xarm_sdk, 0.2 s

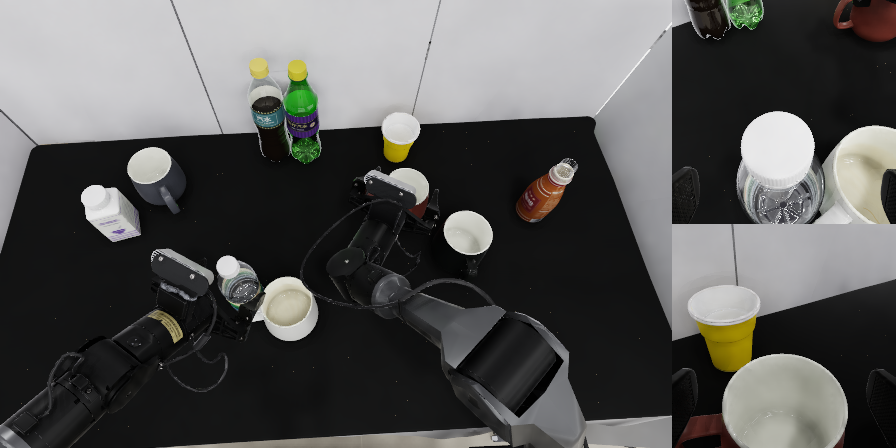R 462 -168 109, 82 -49 -28, -50 -86 3, 101. L 290 122 145, 64 -41 -65, -53 -85 0, 101. Camera 88 -27 757, 43 -2 -90, -5 -100 0
right.set_servo_cartesian([461.6, -167.6, 108.9, 174.8, -73.6, -25.3])
right.set_gripper_position(850)
left.set_servo_cartesian([290.0, 121.6, 144.8, 179.7, -49.3, -31.9])
left.set_gripper_position(850)

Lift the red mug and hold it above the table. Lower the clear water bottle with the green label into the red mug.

right.set_servo_cartesian([466.7, -171.6, 95.2, 176.8, -73.2, -27.0])
left.set_servo_cartesian([296.3, 121.2, 132.7, 180.1, -48.9, -31.7])
